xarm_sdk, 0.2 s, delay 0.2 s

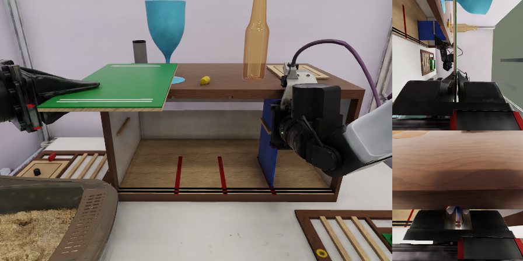R 436 -172 171, 99 3 -13, 3 -100 0, 6. L 211 163 330, 72 -70 1, -1 1 100, 6. Camera -145 6 425, 92 2 -40, 2 -100 0
right.set_servo_cartesian([436.1, -171.7, 170.6, -179.7, -82.8, 1.2])
right.set_gripper_position(62)
left.set_servo_cartesian([210.8, 162.9, 329.8, 89.3, -0.3, 45.7])
left.set_gripper_position(58)

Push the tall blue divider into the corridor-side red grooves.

right.set_servo_cartesian([434.3, -172.4, 171.2, -179.5, -83.2, 0.4])
right.set_gripper_position(219)
left.set_servo_cartesian([211.0, 162.9, 329.7, 89.4, -0.1, 45.7])
left.set_gripper_position(0)
